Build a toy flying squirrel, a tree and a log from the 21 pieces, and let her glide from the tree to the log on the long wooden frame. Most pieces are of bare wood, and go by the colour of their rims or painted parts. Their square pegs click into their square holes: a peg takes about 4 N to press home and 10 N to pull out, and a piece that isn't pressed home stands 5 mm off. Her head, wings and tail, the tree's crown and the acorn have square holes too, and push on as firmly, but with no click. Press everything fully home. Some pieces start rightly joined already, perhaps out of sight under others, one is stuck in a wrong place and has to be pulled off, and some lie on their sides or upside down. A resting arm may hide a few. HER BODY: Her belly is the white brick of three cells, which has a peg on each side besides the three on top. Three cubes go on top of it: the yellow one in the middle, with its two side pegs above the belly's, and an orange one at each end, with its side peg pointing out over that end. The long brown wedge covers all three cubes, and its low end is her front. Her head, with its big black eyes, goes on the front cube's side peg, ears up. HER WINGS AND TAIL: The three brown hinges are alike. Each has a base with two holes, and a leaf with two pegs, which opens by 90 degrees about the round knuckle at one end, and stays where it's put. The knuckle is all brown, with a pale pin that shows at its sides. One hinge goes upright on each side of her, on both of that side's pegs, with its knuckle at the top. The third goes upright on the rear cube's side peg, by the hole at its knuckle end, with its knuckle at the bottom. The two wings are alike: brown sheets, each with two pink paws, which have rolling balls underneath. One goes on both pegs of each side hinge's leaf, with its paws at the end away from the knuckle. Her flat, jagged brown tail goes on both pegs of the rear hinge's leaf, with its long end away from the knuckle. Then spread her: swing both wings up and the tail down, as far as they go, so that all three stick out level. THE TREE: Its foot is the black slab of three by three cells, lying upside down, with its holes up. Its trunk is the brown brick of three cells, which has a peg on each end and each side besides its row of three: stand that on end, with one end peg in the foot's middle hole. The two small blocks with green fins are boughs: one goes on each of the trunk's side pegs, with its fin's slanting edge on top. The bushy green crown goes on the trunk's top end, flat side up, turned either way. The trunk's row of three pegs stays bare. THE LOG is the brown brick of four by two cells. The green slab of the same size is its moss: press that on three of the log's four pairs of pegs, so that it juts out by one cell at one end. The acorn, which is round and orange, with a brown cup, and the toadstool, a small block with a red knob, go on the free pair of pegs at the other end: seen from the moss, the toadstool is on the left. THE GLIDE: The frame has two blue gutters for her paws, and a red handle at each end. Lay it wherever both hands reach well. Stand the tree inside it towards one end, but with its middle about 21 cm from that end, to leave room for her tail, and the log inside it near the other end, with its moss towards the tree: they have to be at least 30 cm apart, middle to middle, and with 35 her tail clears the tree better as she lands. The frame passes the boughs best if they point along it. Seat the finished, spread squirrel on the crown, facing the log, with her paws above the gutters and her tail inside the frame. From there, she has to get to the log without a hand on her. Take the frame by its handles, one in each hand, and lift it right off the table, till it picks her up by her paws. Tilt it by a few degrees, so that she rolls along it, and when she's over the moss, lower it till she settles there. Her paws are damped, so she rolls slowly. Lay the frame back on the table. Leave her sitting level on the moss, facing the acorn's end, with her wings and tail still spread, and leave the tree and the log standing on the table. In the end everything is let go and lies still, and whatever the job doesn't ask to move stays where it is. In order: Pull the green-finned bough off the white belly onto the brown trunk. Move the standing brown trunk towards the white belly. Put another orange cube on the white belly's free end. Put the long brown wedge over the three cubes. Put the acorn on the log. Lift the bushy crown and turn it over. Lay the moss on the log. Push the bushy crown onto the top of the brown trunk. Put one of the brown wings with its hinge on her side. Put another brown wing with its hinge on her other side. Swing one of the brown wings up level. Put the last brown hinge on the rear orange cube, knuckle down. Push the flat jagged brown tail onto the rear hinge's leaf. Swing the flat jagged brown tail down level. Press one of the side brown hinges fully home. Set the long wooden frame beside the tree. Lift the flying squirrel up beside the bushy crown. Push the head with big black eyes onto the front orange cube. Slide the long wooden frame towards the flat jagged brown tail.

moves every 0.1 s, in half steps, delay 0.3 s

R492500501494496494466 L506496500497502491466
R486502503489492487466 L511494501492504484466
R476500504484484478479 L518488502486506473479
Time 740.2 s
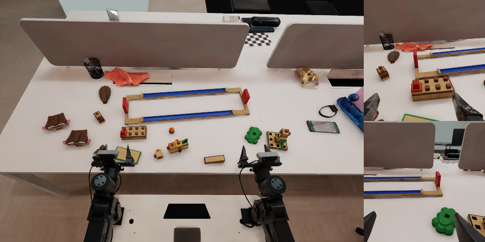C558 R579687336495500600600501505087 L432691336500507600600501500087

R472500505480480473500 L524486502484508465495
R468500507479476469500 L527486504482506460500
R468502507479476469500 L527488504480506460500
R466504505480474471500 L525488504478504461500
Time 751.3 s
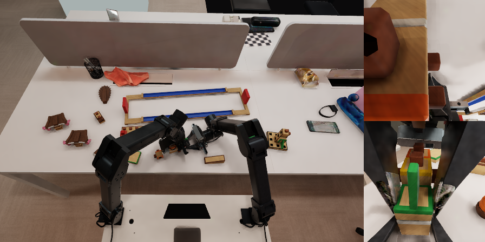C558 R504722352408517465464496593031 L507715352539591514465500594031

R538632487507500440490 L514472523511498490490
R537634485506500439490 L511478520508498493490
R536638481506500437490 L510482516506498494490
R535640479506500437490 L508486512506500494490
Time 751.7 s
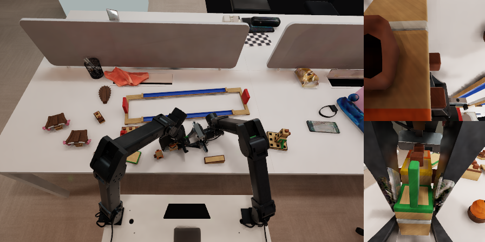C558 R505719353407513466465494594031 L508712353541589517466498594031

R533642480507500434490 L506488511505498496490
R533642480507500434490 L506490511505498496490
R533644478506498432490 L503492509
R533644478506498432490 L503494509
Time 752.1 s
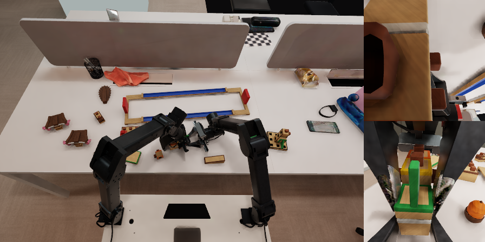C558 R505718354406512467466493594031 L508711354543589518466497594031

R532646476505498433490 L503496508
R531646474505498433490 L504498505
R531644474505498433490 L502500506
R521590480505496458490 L478574459477502520490
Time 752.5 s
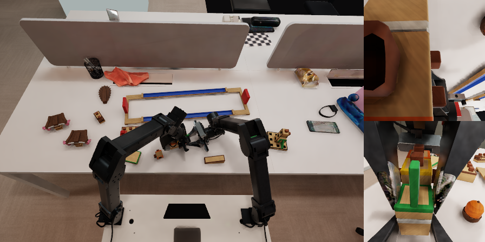C558 R505718355406511467466493594031 L509710354544588519466497594031

R519588481507496458490 L465642417453508535490
R519588481507496458490 L468594433465506527490
R519590481507496458490 L477550453476504517490
R519590483505496458490 L482534466481502513490
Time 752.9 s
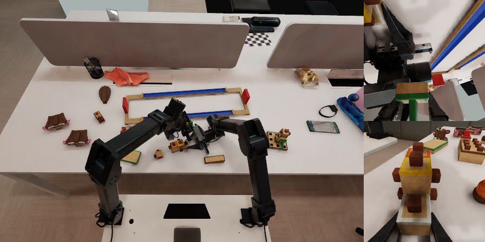C558 R507725354408522468467498594031 L512701363551579532462487592030

R519588483505496458490 L484526472485502512490
R521590480505496458490 L489516480490502508490
R521590480505496458490 L492508490
R519590481505496458490 L497504497
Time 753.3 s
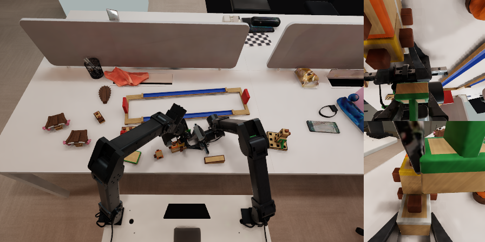C558 R507725354408522468467498594031 L511706359548584526464492593030

R519588481505498458490
R500500500500500500490 L500500500
R500500500 L500500500
R501510496
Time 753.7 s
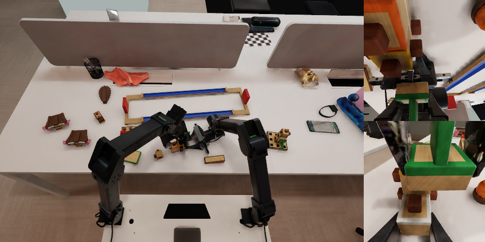C558 R507725354408522468466497594031 L510707357546586523464494593030

R501510496
R501510497
R501510497499500498523
R499510498499500498523
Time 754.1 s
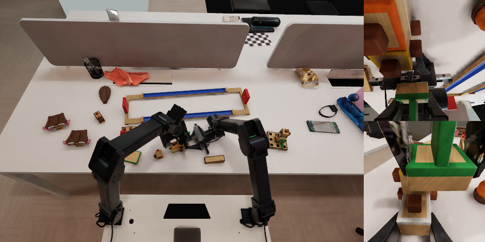C558 R507725353408523468466498594031 L510707357546586523465494593030

R501508497499500496519
R500508500
R514506504
R527502510
R546492518503502497500
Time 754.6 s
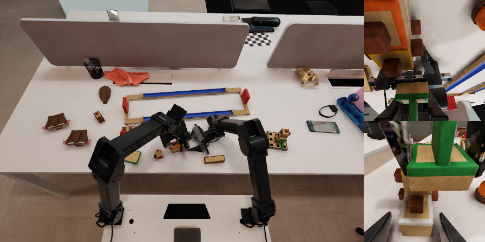C558 R507725353408522467466499594052 L510707357546586523465494593030

R560482522
R561464524501508496500
R558450520500512494500
R545450521502510493500
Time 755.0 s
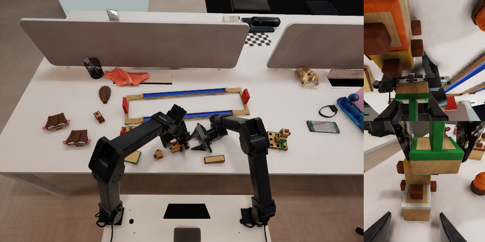C558 R514725356408525469467498594053 L510707357546586523465494593030

R548446522499514492500 L500488500
R553448518497520491500 L500476500
R556442521499524490500 L500468500
R536462517500516494500 L499476498
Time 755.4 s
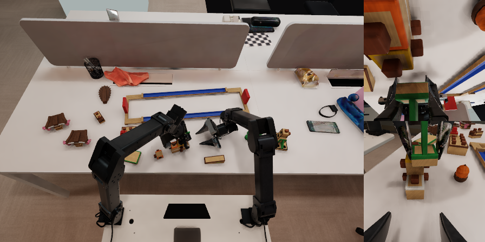C558 R523719360408529474473499596053 L510707357546586523465494593030

R548460517497520491500 L497462497504508501490
R569452517495528485500 L496442495508516499490
R583444520497536484500 L496448495513524500490
R577452514497536486500 L496468493515530501490
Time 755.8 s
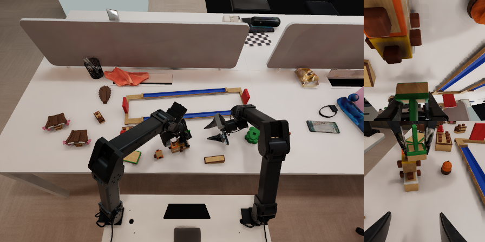C558 R533711363408536485485502599053 L510703357545586522466494594030

R551468508497526491500 L494488496513526502490
R553470507497528492500 L496488495515528501490
R563470504497532491500 L496486495520532502490
R551472506497526492500 L497486499515524501490
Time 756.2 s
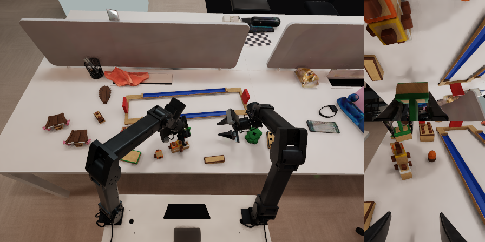C558 R548703365411545504507503600053 L509696356549584522481486597030

R553474505497528492500 L497484499517526500490
R561476498497532492500 L497484497521532499490
R547478503500526494500 L499486498516524499490
R547480501501528496500 L499486498516526499490
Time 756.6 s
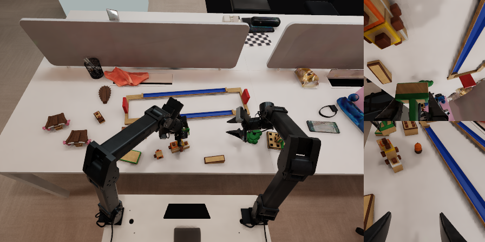C558 R557700365416551517523505597053 L509695356552583521498477597030

R558480497498534494500 L497486497521530499490
R575476496499540492500 L496482495525536500490
R572480494499542492500 L497480497528538501490
R569486491498542494500 L497480497530538500490
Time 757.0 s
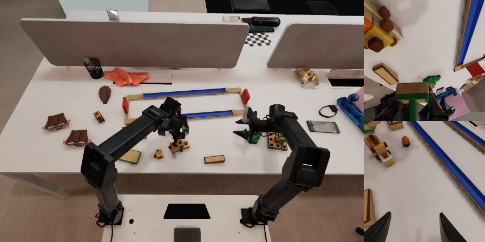C558 R568697364423555533542505591053 L508693355556581519515467593030

R571486492501542496500 L497482497529538498490
R569486491501542496500 L497482497529538498490
R568488489501542496500 L499482496531538498490
R568490487501544497500 L498482494532536500490
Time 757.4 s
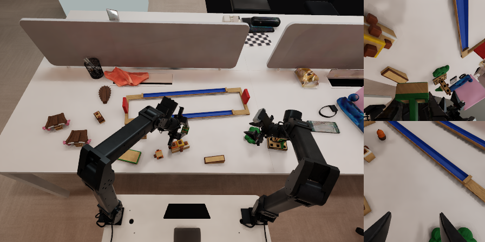C558 R582695361438560550565503576053 L507691354560578519536453581030

R567492486503544497500 L499480496532536500490
R568492483506544498500 L497480497532536500490
R568492483506542498500 L497482497533536497490
R566494482506542498500 L496482495533534497490
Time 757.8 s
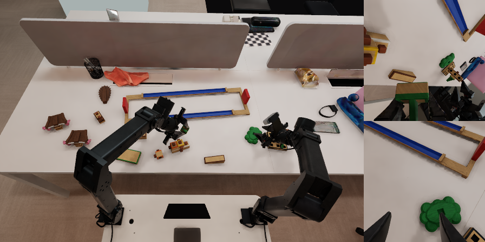C558 R594695357455563564583502556053 L507689354564574518552440561030

R565494480506542498500 L499480496534534499490
R564494478508544499500 L497478497535534498490
R564496476508544499500 L496480495535534498490
R563498474508542499500 L496480495535534498490
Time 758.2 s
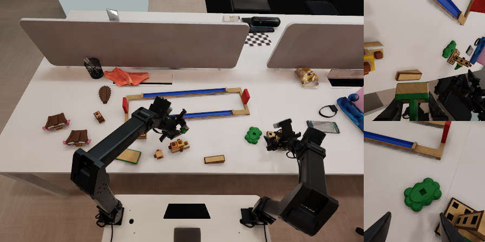C558 R606696352475563574595500532053 L506687353569571517562431537030

R562498472510542499500 L498480494535534498490
R564506476510542499500 L498480494535534497490
R564512482510542499500 L496480495537532496490
R550516504509530497500 L496480495537532498490
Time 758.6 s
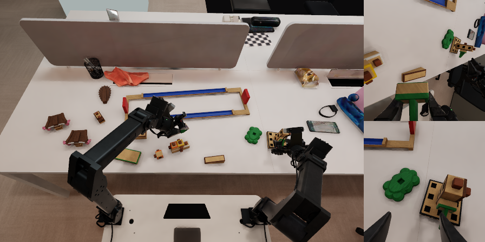C558 R616698347493561579600500508053 L505685352572568516567426513030

R534512524509518497500 L498480494537532498490
R519500523507508496500 L498480494537532498490
R511490513507504496500 L498480494539530497490
R509486508506502498500 L498480494539530497490
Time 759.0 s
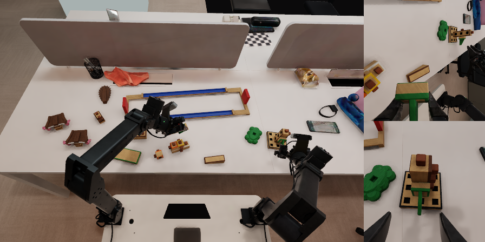C558 R625704344511559580599500486053 L504683351576563515565427481030

R506486506 L496480495539530495490
R506486506 L496480493539530495490
R506486506506500498500 L497478492539530497490
R504488505 L497478492541528497490
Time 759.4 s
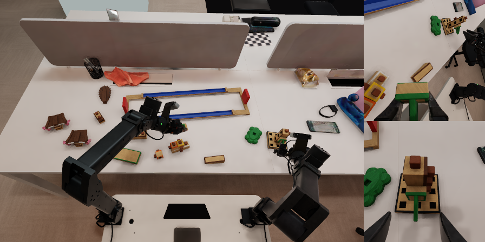C558 R626705345513559580599500484053 L503680350579560514559433454030

R501490504 L497480492541528497490
R501494502 L496480493541528497490
R501496502 L497480492541528497490
L497480491540528495490
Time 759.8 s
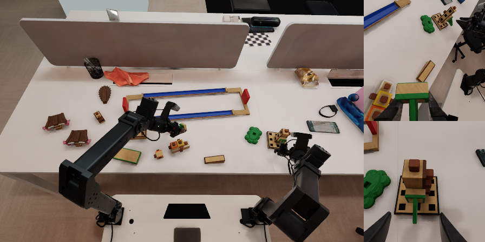C558 R626704346513558581599500484053 L502678349582556514548446431030

L497480491540528495490
L496480493541526497490
L497480491543526496490
L497480491543526496490
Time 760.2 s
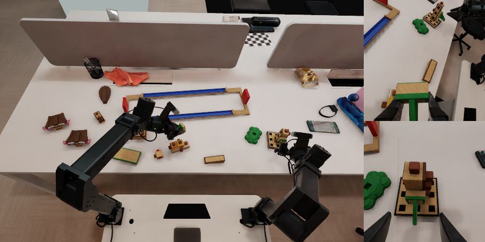C558 R626703346513557581599500484053 L501676347585551512534464413030

L497480491542526494490
L497482492537522496490
L497484492530518496490
L498486494518510496490
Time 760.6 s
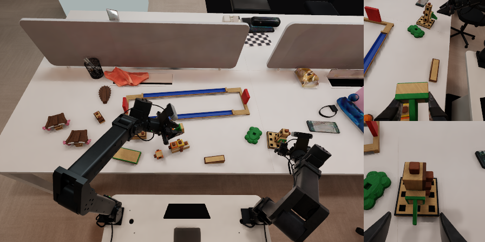C558 R626703346513557581599500485053 L500674346587547511520486403030

L501490496509506497490
L501492497
L502492499
L502492499
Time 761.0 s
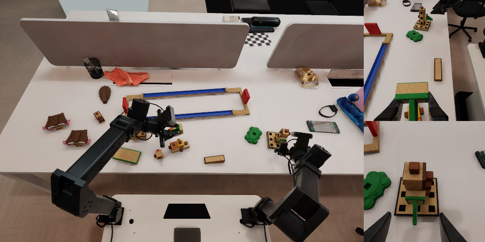C558 R626703346513557581599500485053 L499673345589545511513498401030

L501492497
L502494499
L502494499
L500496500
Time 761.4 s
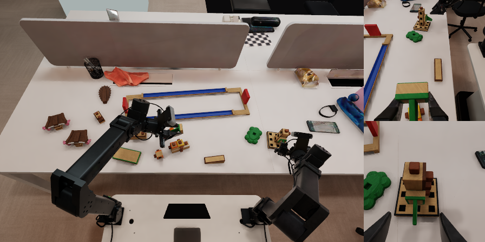C558 R626703346513557581599500485053 L500672345589545510512499401030

hold
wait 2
R504514518500502500512
R506526536500502500512
R512534547500502500507
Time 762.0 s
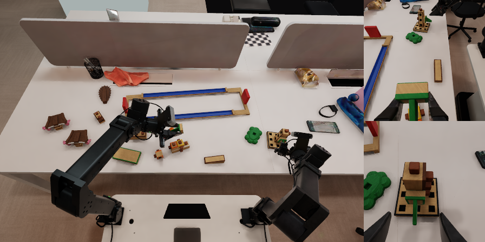C558 R626703346513557581599500485053 L500672345589544510512499401030

R513530544
R510516530
R509512526
R508514525
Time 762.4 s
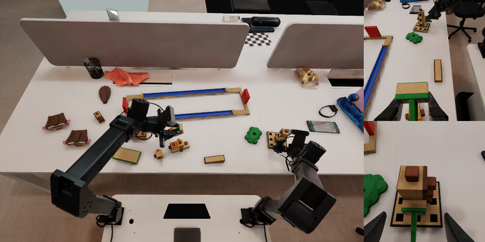C558 R628709353512558581599501485064 L500672345589544510512499401030

R508516523
R506512519
R504508511
R503506509
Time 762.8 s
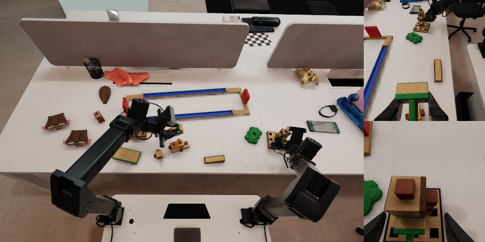C558 R629712358512557581599500484064 L500672345589544510512499401030

R504508511
R504510511
R503510509
R505508509
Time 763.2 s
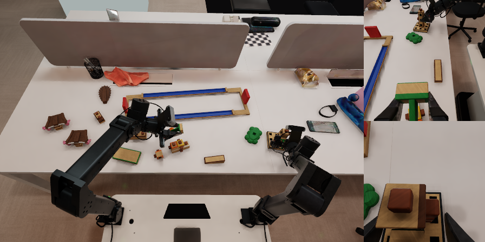C558 R629713361513557581599500484064 L500672345589544510512499401030

R504506507
R503504503
hold
hold
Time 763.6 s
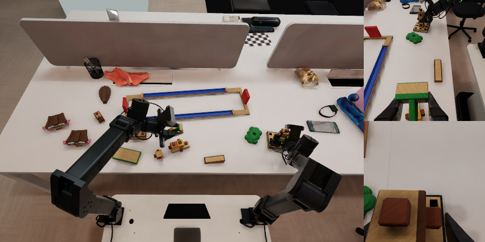C558 R629714362513557581599500484064 L500672345589544510512499401030

hold
R503502501500502500460
R501502502500502500460
R500500500500500500460
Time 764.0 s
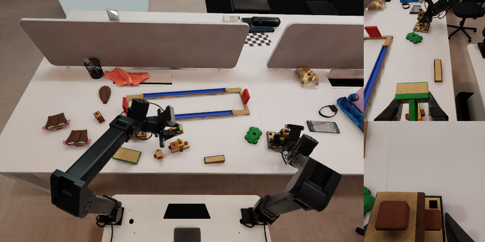C558 R629714362513557581599500484064 L500672345589544510512499401030

R500500500500500500460
R500500500500500500460
R500500500500500500460
R499482498 L511480509503504503490
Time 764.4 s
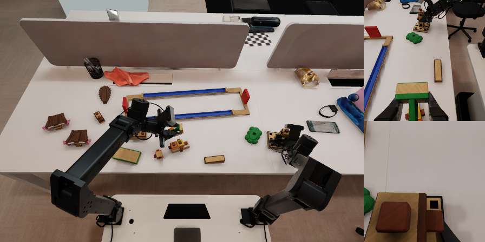C558 R630715363514557581599500483043 L500672345589544510512499401030

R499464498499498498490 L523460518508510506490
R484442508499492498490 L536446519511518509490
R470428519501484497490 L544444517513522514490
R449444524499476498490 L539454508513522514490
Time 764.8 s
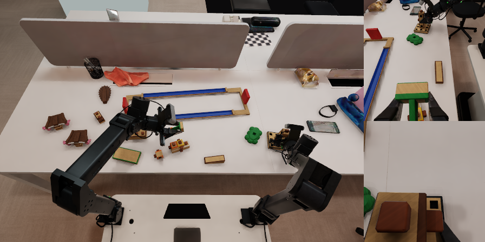C558 R629713362513558580599500483043 L502666347589544510509503400031

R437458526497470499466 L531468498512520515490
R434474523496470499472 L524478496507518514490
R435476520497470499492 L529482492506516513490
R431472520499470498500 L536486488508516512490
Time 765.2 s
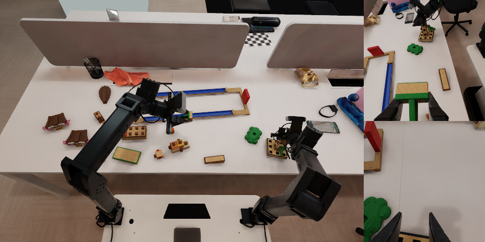C558 R622700367505556582600498496009 L510654350588548502494514401031

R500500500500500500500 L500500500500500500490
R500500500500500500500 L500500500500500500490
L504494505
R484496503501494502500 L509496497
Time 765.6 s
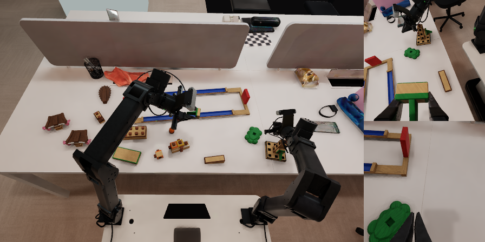C558 R613696371493556582599496510000 L515650348586552496484518403031

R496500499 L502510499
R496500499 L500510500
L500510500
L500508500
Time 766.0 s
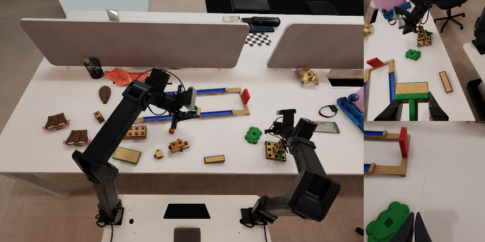C558 R614696371495557582600496509000 L515648349586551497485519403031

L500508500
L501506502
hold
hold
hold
